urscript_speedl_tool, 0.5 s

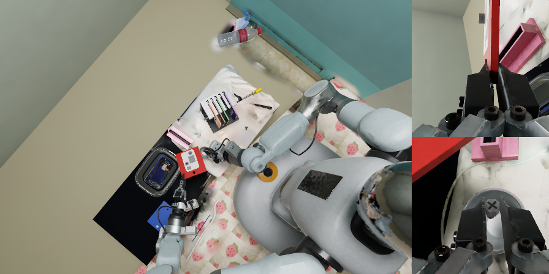R -7 1202 61, -64 75 16, 50 24 83, 10. L -101 1131 -54, 11 35 93, 16 92 -36, 5. Camera 1286, 0 99 10, 100 0 0

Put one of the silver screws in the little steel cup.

speedl(in_tool([-0.024, 0.000, 0.015, 0.00, 0.00, 0.00]), a=5) # right
rq_move(255) # right
speedl(in_tool([0.000, 0.000, 0.000, 0.00, 0.00, 0.00]), a=5) # left
rq_move(255) # left
